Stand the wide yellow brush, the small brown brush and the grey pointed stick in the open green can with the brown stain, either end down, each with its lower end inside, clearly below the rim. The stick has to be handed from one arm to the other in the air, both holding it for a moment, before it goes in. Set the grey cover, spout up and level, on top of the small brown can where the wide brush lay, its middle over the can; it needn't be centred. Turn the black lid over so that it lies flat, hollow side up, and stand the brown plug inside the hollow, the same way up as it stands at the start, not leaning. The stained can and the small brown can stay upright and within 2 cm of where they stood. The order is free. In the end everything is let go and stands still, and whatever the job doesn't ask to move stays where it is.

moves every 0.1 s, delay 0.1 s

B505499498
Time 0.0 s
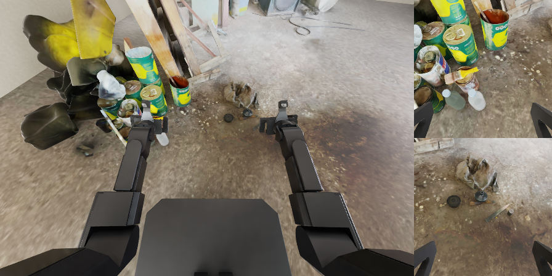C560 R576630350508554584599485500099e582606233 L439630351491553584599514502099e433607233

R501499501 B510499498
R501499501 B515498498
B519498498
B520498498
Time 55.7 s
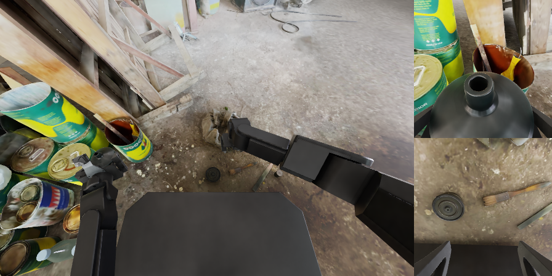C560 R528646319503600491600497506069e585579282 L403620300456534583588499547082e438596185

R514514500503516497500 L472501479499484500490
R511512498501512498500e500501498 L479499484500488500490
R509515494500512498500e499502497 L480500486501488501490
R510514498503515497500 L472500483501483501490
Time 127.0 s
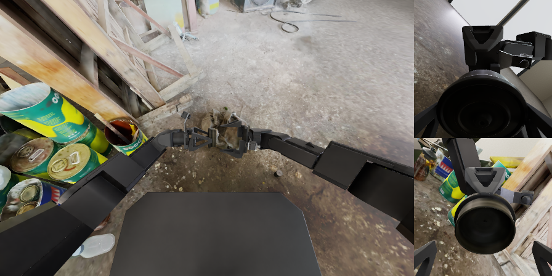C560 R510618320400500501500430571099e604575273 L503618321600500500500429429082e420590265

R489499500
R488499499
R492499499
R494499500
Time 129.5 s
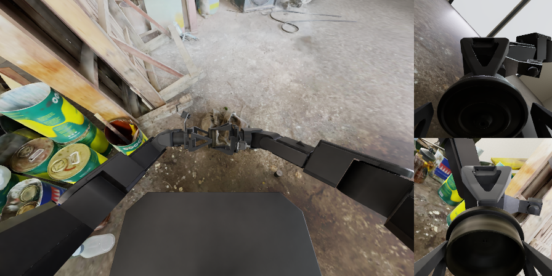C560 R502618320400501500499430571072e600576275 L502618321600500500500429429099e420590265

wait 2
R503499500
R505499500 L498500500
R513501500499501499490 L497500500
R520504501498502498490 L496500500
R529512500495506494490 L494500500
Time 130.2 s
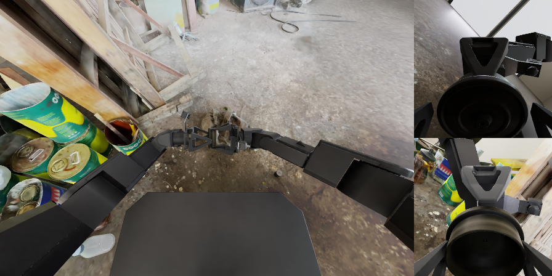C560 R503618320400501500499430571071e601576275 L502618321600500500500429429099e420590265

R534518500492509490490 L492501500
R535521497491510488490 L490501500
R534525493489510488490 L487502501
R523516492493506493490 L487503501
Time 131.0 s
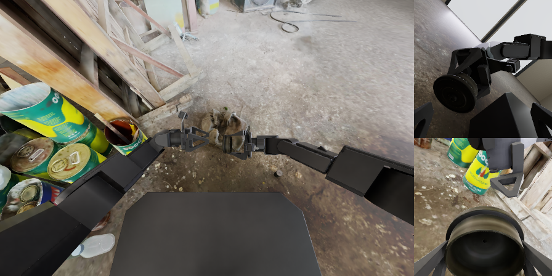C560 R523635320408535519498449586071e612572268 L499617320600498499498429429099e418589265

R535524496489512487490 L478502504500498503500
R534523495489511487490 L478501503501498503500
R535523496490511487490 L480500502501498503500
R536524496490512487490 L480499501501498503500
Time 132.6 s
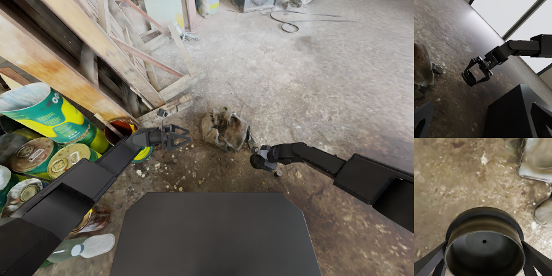C560 R564670316472594518529491595071e613574263 L481615322598513512517435426099e404585255

R500520499490512488490 L481499498502496505500
R500519499490512489490 L481498498502496505500
R501518500490512489490 L480498498502496505500
R502515503492510491490 L482499497502497505500
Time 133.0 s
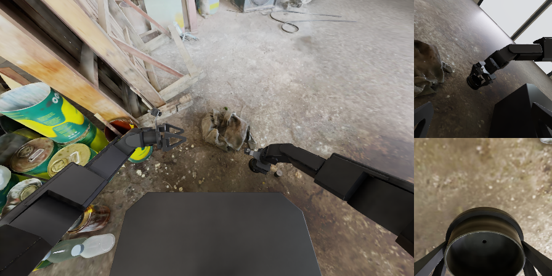C560 R565679314492600506542498591071e605580266 L476614322597518517524439425099e400584251

R501514504495508494490 L482498498502496505500
R503512502497506497490 L484499498501497505500
R504512500498503499490 L485499497501497504500
R504510500 L486499499501498503500
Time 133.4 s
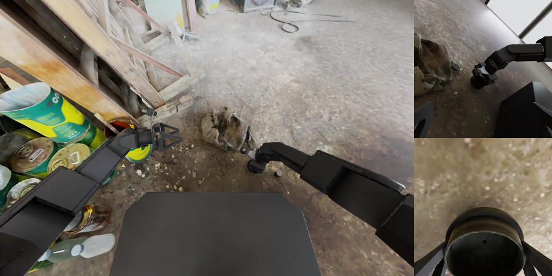C560 R565685315499600500549500587071e597583270 L472613323595522522531442425099e397583248

R503509501 L488500497501498503500
R502507499 L489501498500498503500
R502507498 L490501497
R502508498 L490501498500499502500
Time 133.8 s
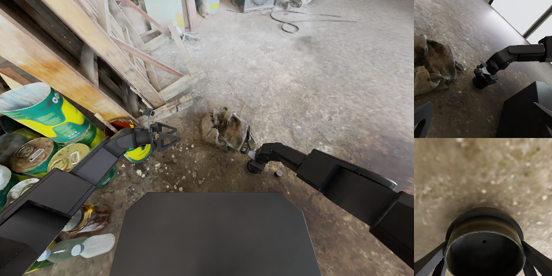C560 R565687316499600500550500587071e595583271 L471613322594523523533443424099e396582246

R502507499 L490501499
R501505498 L490502499
R502504499 L490502498500499503500
R502503499 L490502499
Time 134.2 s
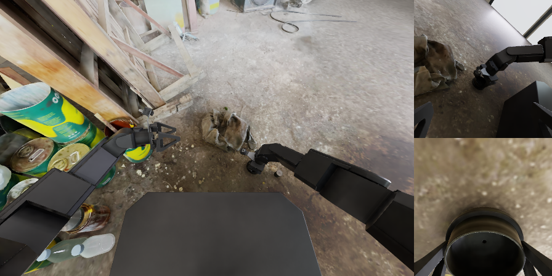C560 R565689315499600500550501587071e593583272 L470613322594524524533444424099e395582246

R501502499 L491502498
L492502498
L493502498
L493502498
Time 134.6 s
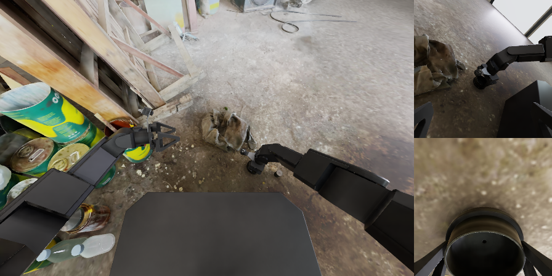C560 R565689315500600499550501587071e593584272 L470613322594524524534444424099e395581246

L492502498
L492503498
L492503498
L492503498
L492503498
L492503498
L494501499
L497500500
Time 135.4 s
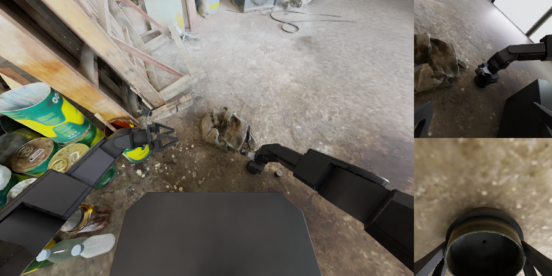C560 R565689315500600499550501587071e592584272 L468613322593526524535444425099e394581245

hold
hold
R500499499500500500524
R500499499500500500524
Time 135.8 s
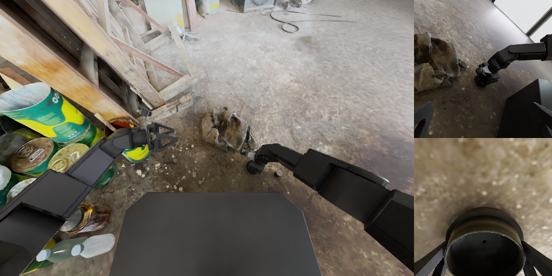C560 R565689315500600499550501587072e592584272 L468613322593526524535444425099e394581245

R500499499500500500522
hold
hold
hold
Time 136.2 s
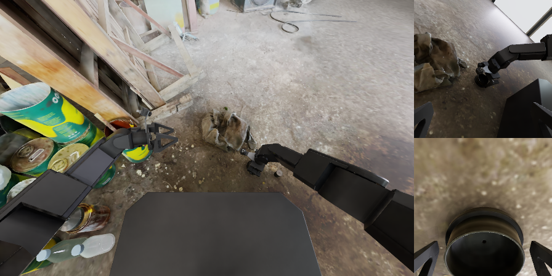C560 R565689315500600499550500587094e593583272 L468613322593526525535445425099e394581245

hold
R502496500
R502492500
R498481501
R503473502
R512470499503503503471
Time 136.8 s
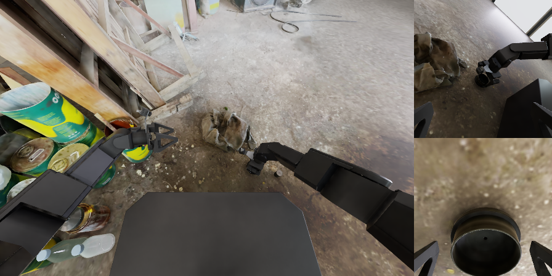C560 R564685316502600499549500587094e595583271 L468613322593526525535445425099e394581245

R516471495504505505471
R526477489505506507483
R533483487506507508500
R532487488504507507500
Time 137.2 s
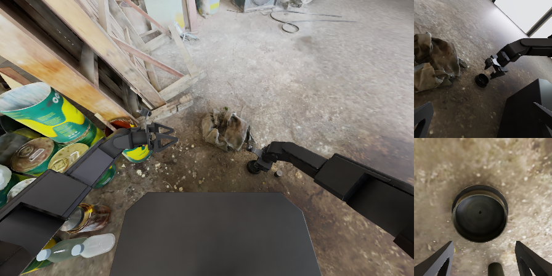C560 R570676314495600505554498584063e607579263 L468613322593526525535445425099e394581245

R533488488504508507500
R532488489506508509500
R536489486506508507500
R528493489503506503500
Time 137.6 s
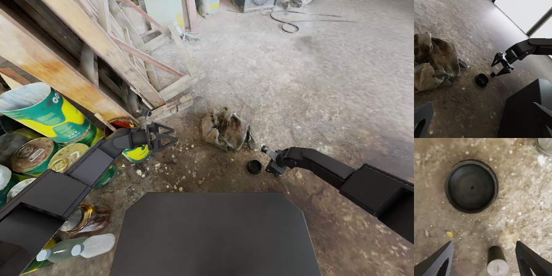C560 R584673309484598514563499578064e618575253 L468613322593526525535445425099e394581245

R519492494503505504500
R514490497504505506500
R522491493503505504500
R525493493502504502500
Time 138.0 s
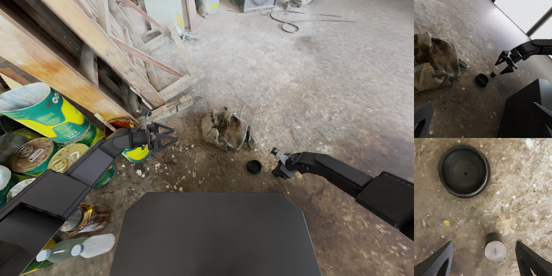C560 R589671306480596519566499575064e622572248 L468613322593526525535445425099e394581245

R518494496502503502500
R513494497501503502500
R511495497500503501500
R512495497501503501500e504497490
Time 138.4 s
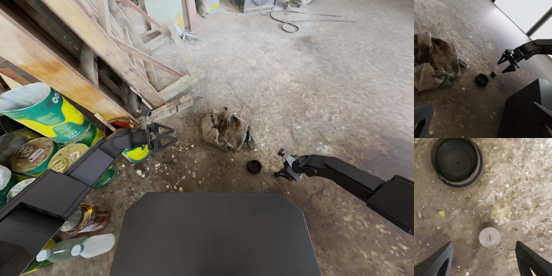C560 R593670305478595521568500573064e625570245 L468613322593526525535445425099e394581245

R511494498502503502500e505497490
R512495497502503502500
R513495497
R513495498
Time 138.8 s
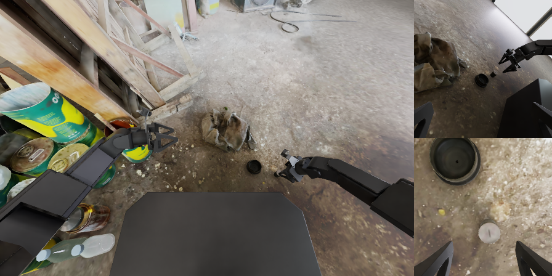C560 R594670304476594523570500572064e626570243 L468613322593526525535445425099e394581245

R510496499
R507497499
R507497499
R507497499
R507497499
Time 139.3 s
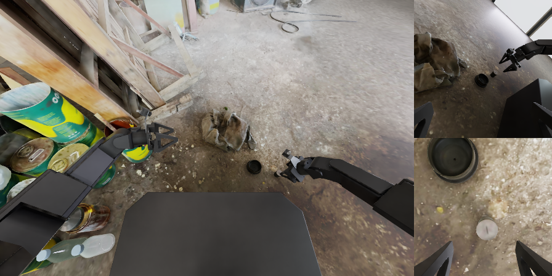C560 R595669304476594523570500571064e626569243 L468613322593526525535445425099e394581245

R506497500
R503497501
hold
hold
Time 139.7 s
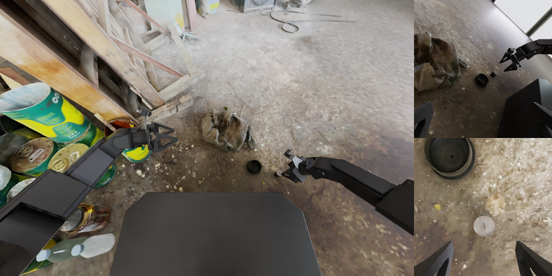C560 R597669304477594524570499571064e627568242 L468613322593526525535445425099e394581245

hold
R500502500
R500506501
R499516501
R498525502500501500500
R493532501
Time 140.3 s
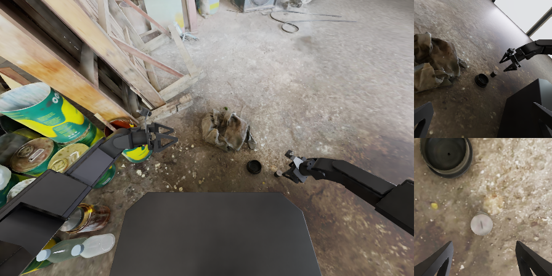C560 R599673304477594525571499570064e625570243 L468613322593526525535445425099e394581245

R489529503
R492521504
R496517503
R495515503
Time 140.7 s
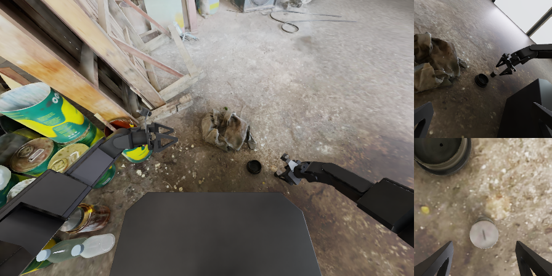C560 R597680304476594525572500570064e621574246 L468613322593526525535445425099e394581245

R493514503
R491510503
R492508503
R492509503
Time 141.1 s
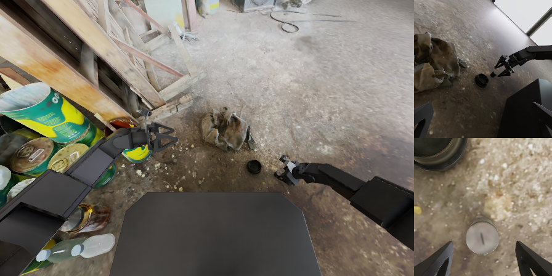C560 R598684304477594525572500569064e618576248 L468613322593526525535445425099e394581245

R491510503
R491509503
R491507504
R492507504
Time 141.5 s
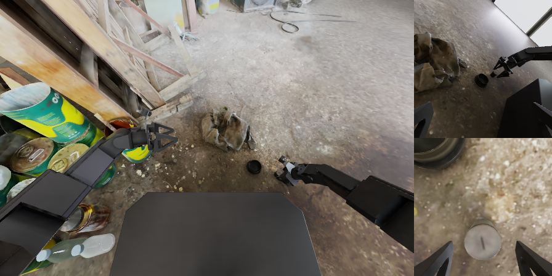C560 R598687304477594525572500569064e617577250 L468613322593526525535445425099e394581245

R491505504
R491503503
R491502503
R491502503
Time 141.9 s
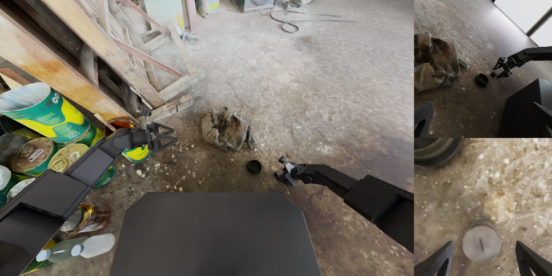C560 R598688304477594524572500569064e616578251 L468613322593526525535445425099e394581245

R491502503
R491502503
R493501504
R497500503
hold
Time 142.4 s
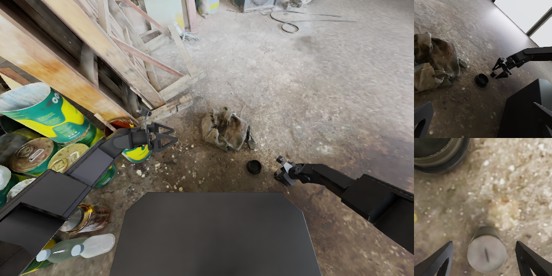C560 R596688305476594524571500570064e615579251 L468613322593526525535445425099e394581245

hold
hold
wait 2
R499499500500500500460
R499500500500500500460
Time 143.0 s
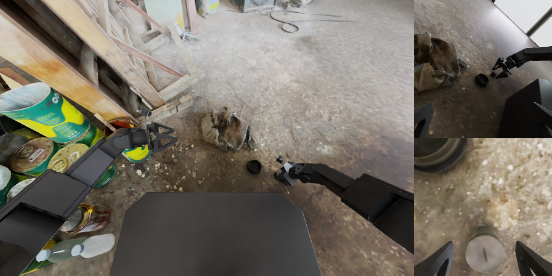C560 R596688305476594524571500570057e615579251 L468613322593526525535445425099e394581245

R499499500500500501460
R499499500500500500467
R499499500500500500467
R499499500500500500467
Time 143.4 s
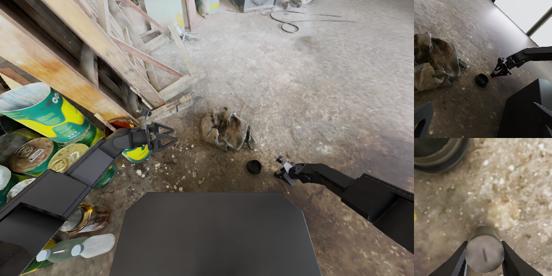C560 R596688304476594524571500570033e615579251 L468613322593526525535445425099e394581245

R499495500
R499490500
R501478499
R502466501
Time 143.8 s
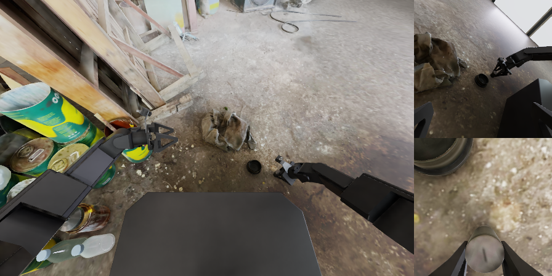C560 R593686305476595522570501571033e617577250 L468613322593526525535445425099e394581245

R506460500502499500490
R501461501
R483469507501493502490
R471477511501487502490
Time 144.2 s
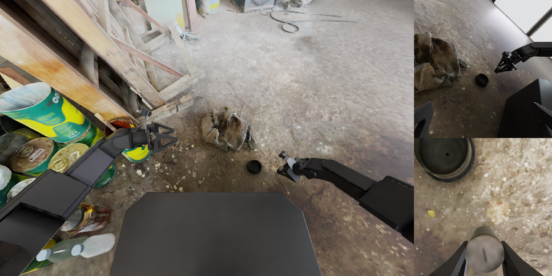C560 R592674305475595521568501574033e622572247 L468613322593526525535445425099e394581245

R480486509501491501490
R477489514502491501490
R468494510501487501490
R461495512501486501490
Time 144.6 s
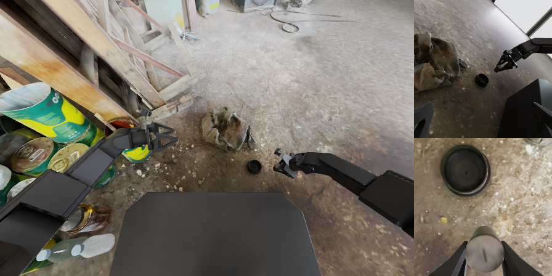C560 R585671308473595518556500583033e621572250 L468613322593526524535445425099e394581245

R461495514501487502490
R467496512501488501490
R473497510500490501490
R478498507500492501490
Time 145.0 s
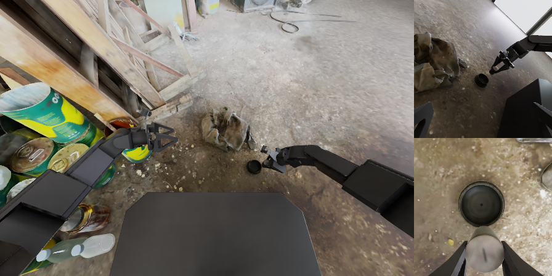C560 R571669313468594513540501592033e616574257 L468613322593526525535445425099e394581245

R487502506500495500490
R491505504500496500490
R492505503500497500490
R493504502500498500490
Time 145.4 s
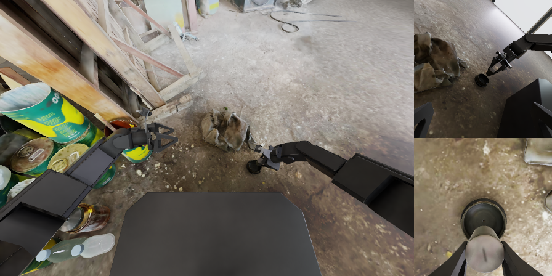C560 R567671315468594512534500594033e613575261 L468613322593526525535445425099e394581245

R493504502500497500490
R495502502
R497503502
R500505501
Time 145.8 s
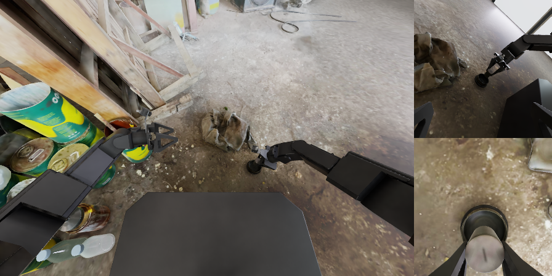C560 R564672316467594511531500595033e611576263 L468613322593526525535445425099e394581245

R501506499
R500503500
hold
hold
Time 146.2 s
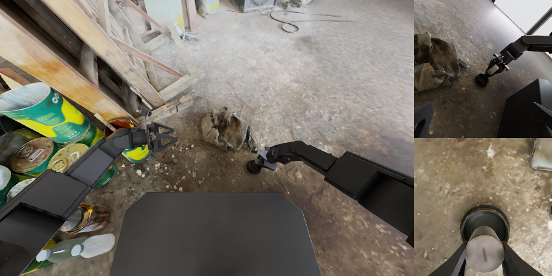C560 R565674315467594510531501595033e610576264 L468613322593526525535445425099e394581245

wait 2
R500502500
R501504500
R503509500
R504512500
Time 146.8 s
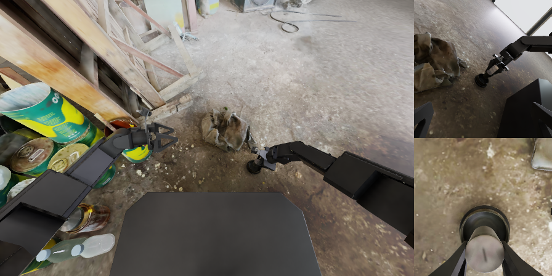C560 R565675315467594510531500595033e609577264 L468613322593526525535445425099e394581245

R504513500
R503513499
R502512500
R502510500
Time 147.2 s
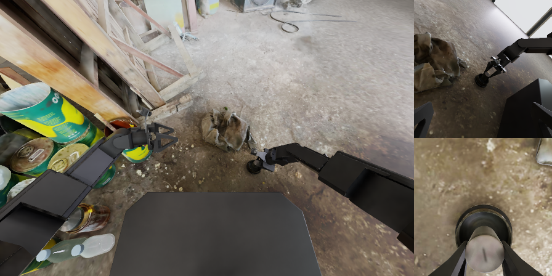C560 R565681315467594510531500595033e606578266 L468613322593526525535445425099e394581245

R502507500
R502507500
R502507500
R500507500
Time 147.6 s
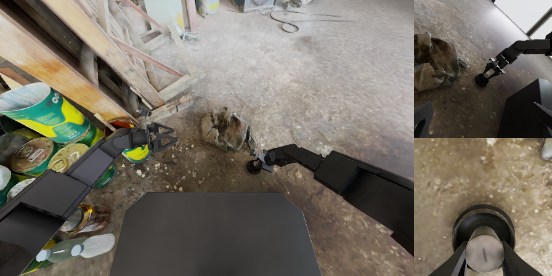C560 R565683315467594510531501595033e604579268 L468613322593526525535445425099e394581245

R501505500
R502504500
R502502500
hold
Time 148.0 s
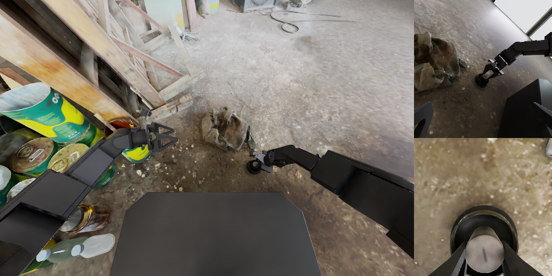C560 R565685315467594510531501595033e602580269 L468613322593526525535445425099e394581245

hold
hold
R500499500500500500515
R500499500500500500515
R500499500500500500514
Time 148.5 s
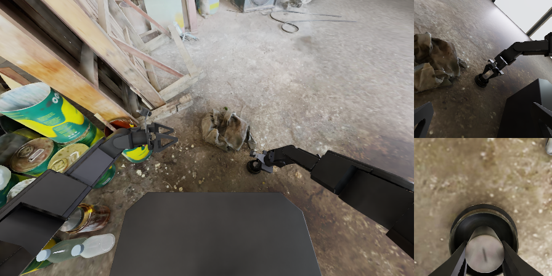C560 R566685315467594510531501595044e602580269 L468613322593526525535445425099e394581245

hold
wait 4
R500498501
R500495501
R501493502
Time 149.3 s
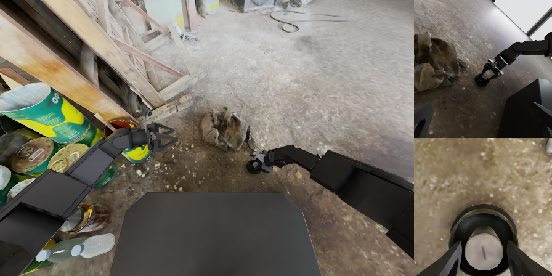C560 R566685315468594510531501595046e602580269 L468613322593526525535445425099e394581245

R501491504
R501489504
R505483506501501500528
R507476507501501500528
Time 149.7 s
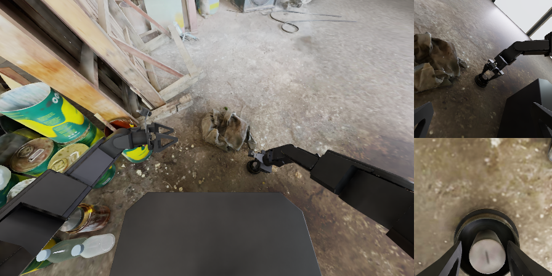C560 R564683315468594509530501595058e604578268 L468613322593526525535445425099e394581245

R508464507501502501516
R506455506
R504448504
R503445502
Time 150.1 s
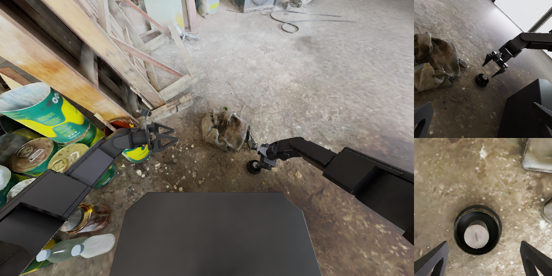C560 R565670319469595509532501595074e610575266 L468613322593526525535445425099e394581245

R501459498
R502473496
R502488494
R505495495
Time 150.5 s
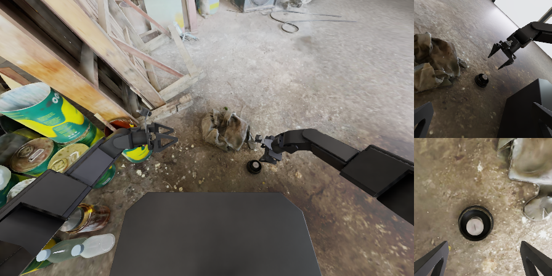C560 R564656320468594511531500595074e617570263 L468613322593526525535445425099e394581245

R507499496
R507500496
R508500496
R508500496
R508500496
R508500496
R508500496
R506499496
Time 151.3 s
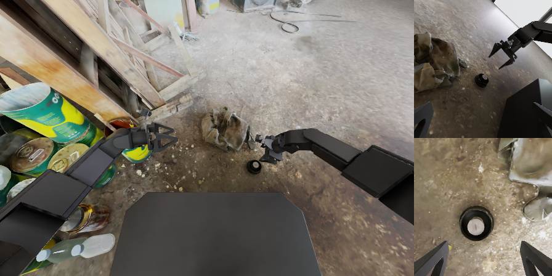C560 R565656319468594511531500595074e618570262 L468613322593526525535445425099e394581245

R503499498
hold
hold
hold
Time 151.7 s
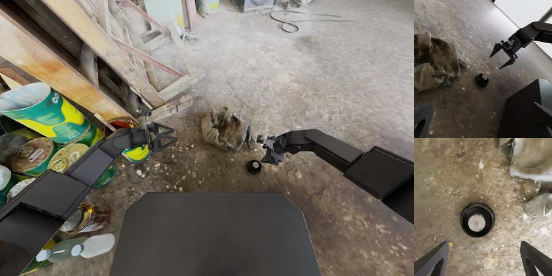C560 R566656319468594511531500595074e618570261 L468613322593526525535445425099e394581245

hold
hold
hold
hold
